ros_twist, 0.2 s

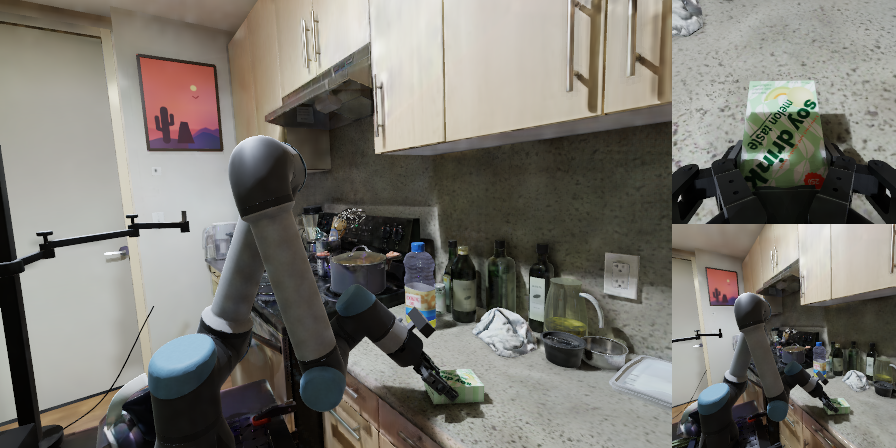R 514 -130 28, 63 -27 -73, -39 -92 0, 62. Camera 21 -655 476, 42 90 -11, 90 -43 -6

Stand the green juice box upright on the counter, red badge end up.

twist: {linear: {x: 0.034, y: -0.010, z: 0.060}, angular: {x: 0.29, y: 0.66, z: -0.01}}
gripper: {position: 0.062}
